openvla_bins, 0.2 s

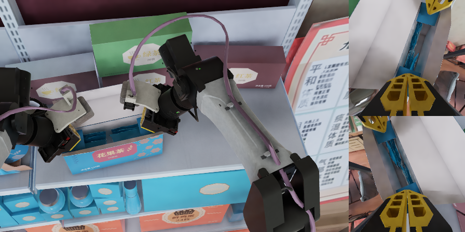R -63 12 830, -59 37 72, 8 -86 51, 0. L -216 44 804, 42 14 89, 58 71 -39, 0. Camera 856, 4 -51 -86

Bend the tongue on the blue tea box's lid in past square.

131 124 123 127 128 129 0 128 127 127 129 128 128 0
